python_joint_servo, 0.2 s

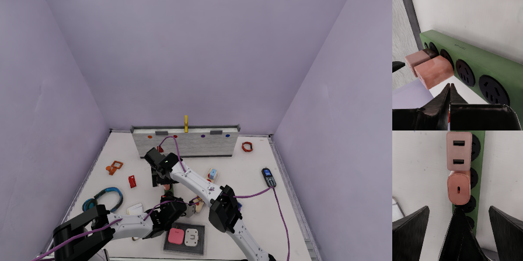R joints 53 140 137 -67 12 37, 337 107 106, 37 15 -92, 22 -97 -7, 71. L joints -57 97 36 14 -40 56, 297 96 60, 82 -9 -56, -56 4 -83, 0. Camera -46 -24 880, 69 -1 -72, 1 -100 3
right.servo_j([0.919, 2.442, 2.394, -1.164, 0.217, 0.649])
right.gripper.move(0.071)
left.servo_j([-0.987, 1.685, 0.630, 0.239, -0.699, 0.976])
left.gripper.move(0.000)

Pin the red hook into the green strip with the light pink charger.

right.servo_j([0.928, 2.456, 2.391, -1.116, 0.302, 0.693])
right.gripper.move(0.072)
